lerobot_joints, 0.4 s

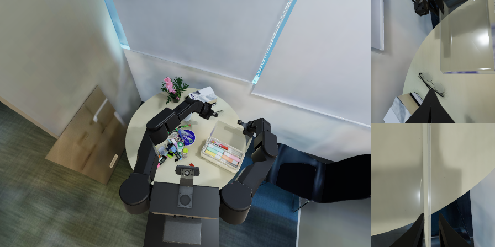R joints -62 33 70 -23 -15 64 12, 547 -393 68, 16 20 -97, 91 -40 7, 17. L joints 72 3 -71 40 0 -54 2, 583 -144 232, 17 -67 -72, -79 34 -50, 0. Camera -102 0 1388, 46 3 -89, 8 -100 1
{"right_j1.pos": -62.2, "right_j2.pos": 32.9, "right_j3.pos": 70.3, "right_j4.pos": -23.3, "right_j5.pos": -15.2, "right_j6.pos": 63.6, "right_j7.pos": 11.8, "right_grip.pos": 17, "left_j1.pos": 72.3, "left_j2.pos": 3.2, "left_j3.pos": -71.0, "left_j4.pos": 40.0, "left_j5.pos": 0.0, "left_j6.pos": -54.4, "left_j7.pos": 2.5, "left_grip.pos": 0}

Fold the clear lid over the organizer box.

{"right_j1.pos": -62.2, "right_j2.pos": 32.7, "right_j3.pos": 70.1, "right_j4.pos": -23.8, "right_j5.pos": -15.1, "right_j6.pos": 63.7, "right_j7.pos": 11.5, "right_grip.pos": 0, "left_j1.pos": 72.1, "left_j2.pos": 3.3, "left_j3.pos": -71.0, "left_j4.pos": 40.0, "left_j5.pos": 0.0, "left_j6.pos": -54.5, "left_j7.pos": 2.1, "left_grip.pos": 0}
